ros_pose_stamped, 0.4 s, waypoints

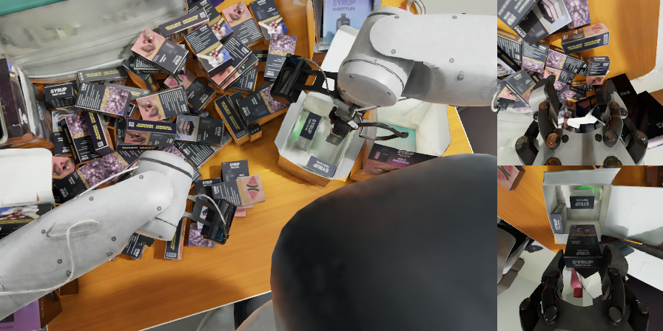R 367 -144 209, 1 1 -100, 77 -64 0, 56. L 296 205 140, 4 16 -99, -85 52 5, 73. Camera 165 76 1022, 20 -5 -98, -26 -97 0
right_pose: {position: {x: 0.3674, y: -0.1441, z: 0.2085}, orientation: {x: -0.904, y: -0.427, z: -0.005, w: 0.004}}
right_gripper: {position: 0.0563}
left_pose: {position: {x: 0.2958, y: 0.2053, z: 0.1399}, orientation: {x: -0.485, y: 0.870, z: 0.061, w: 0.056}}
left_gripper: {position: 0.0731}

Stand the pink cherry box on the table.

right_pose: {position: {x: 0.3677, y: -0.1444, z: 0.2094}, orientation: {x: -0.904, y: -0.427, z: -0.006, w: 0.004}}
right_gripper: {position: 0.0491}
left_pose: {position: {x: 0.2734, y: 0.2677, z: 0.0881}, orientation: {x: -0.467, y: 0.868, z: 0.082, w: 0.147}}
left_gripper: {position: 0.0738}
